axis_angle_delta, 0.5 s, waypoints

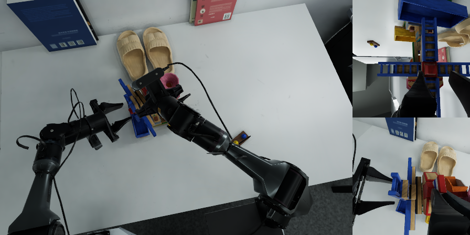R 405 28 265, 66 26 -70, 38 -93 1, 8. L 386 129 191, 35 -79 -50, 93 37 6, 47. Camera 118 13 930, 29 -6 -96, -19 -98 0

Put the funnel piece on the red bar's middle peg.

right position: 0.0 0.0 -0.5; rotation: -0.51 0.80 -0.32 0.9; gripper: 0.0
left position: -0.6 1.2 0.1; rotation: -0.14 0.22 0.97 1.8; gripper: 4.7
